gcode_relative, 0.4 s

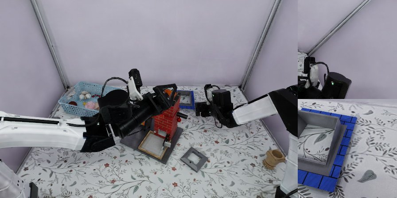R 478 -253 87, 87 11 -48, 15 -99 5, 91. L 249 -25 345, 72 -69 9, -51 -45 73, 90. Camera -184 17 678, 77 1 -64, 1 -100 -1

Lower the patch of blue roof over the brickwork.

T1 G91 G1 X37.8 Y36.6 Z-9.0 A0.2 B3.3 C-6.1 S91.7
T2 G91 G1 X-7.5 Y3.3 Z2.8 A-11.2 B5.0 C-9.3 S91.6
